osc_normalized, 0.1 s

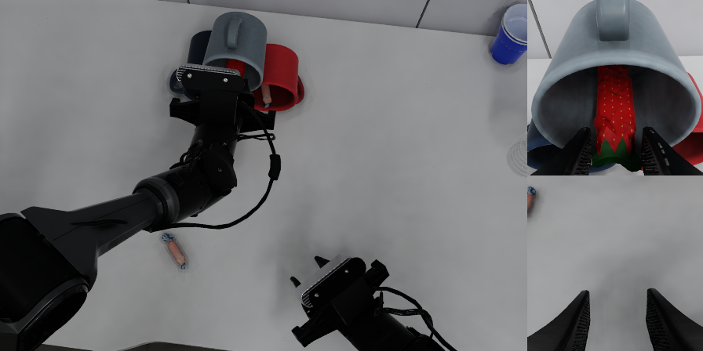R 242 -56 74, 52 55 -65, 72 -69 -1, 37. L 497 90 109, 86 -1 -51, -1 -100 0, 32. Camera 105 -9 874, 32 4 -95, 13 -99 0

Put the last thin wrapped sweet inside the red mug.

[0.000, 0.000, 0.000, 0.000, 0.000, 0.000, 0.24, -0.028, 0.001, 0.030, 0.000, 0.000, 0.000, 0.35]
